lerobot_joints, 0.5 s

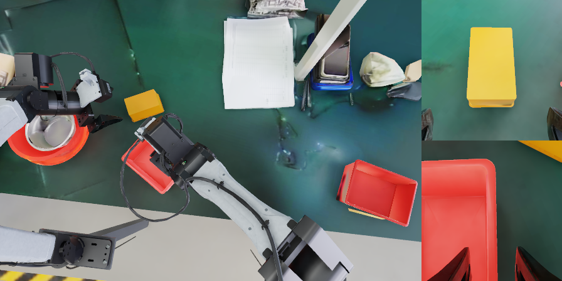R joints 53 119 84 -26 -5 -2, 290 101 61, 23 45 -86, 84 -54 -6, 37. L joints 8 104 67 -36 42 64, 390 251 95, 32 -62 -71, -89 -46 0, 89. Camera 176 -39 750, 21 2 -98, 11 -99 0
{"right_j1.pos": 52.9, "right_j2.pos": 118.5, "right_j3.pos": 84.2, "right_j4.pos": -25.8, "right_j5.pos": -5.3, "right_j6.pos": -1.8, "right_grip.pos": 37, "left_j1.pos": 8.0, "left_j2.pos": 103.9, "left_j3.pos": 67.4, "left_j4.pos": -35.5, "left_j5.pos": 41.6, "left_j6.pos": 63.8, "left_grip.pos": 90}

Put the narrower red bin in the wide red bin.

{"right_j1.pos": 52.9, "right_j2.pos": 118.6, "right_j3.pos": 84.3, "right_j4.pos": -25.8, "right_j5.pos": -5.3, "right_j6.pos": -1.8, "right_grip.pos": 0, "left_j1.pos": 8.0, "left_j2.pos": 103.9, "left_j3.pos": 67.4, "left_j4.pos": -35.5, "left_j5.pos": 41.8, "left_j6.pos": 63.8, "left_grip.pos": 92}
